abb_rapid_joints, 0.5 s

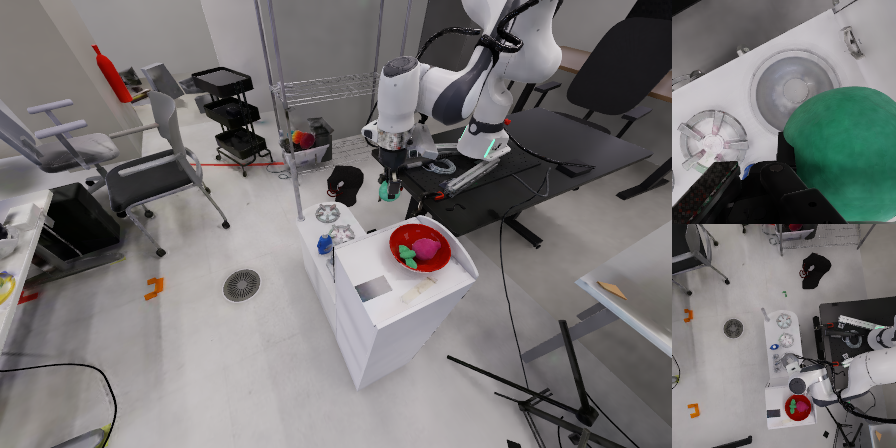R joints 24 22 -6 -118 5 133 38, 533 182 461, -13 0 -99, 39 92 -5, 54. Camera 911 675 951, -25 -63 -73, -93 37 0
MoveAbsJ [24.0,22.0,-6.1,-117.6,4.6,133.4,38.2], vmax, fine, tool0;
g_MoveTo 53.7;

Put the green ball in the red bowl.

MoveAbsJ [28.2,24.4,-3.8,-106.7,3.9,125.6,44.2], vmax, fine, tool0;
g_MoveTo 13.6;
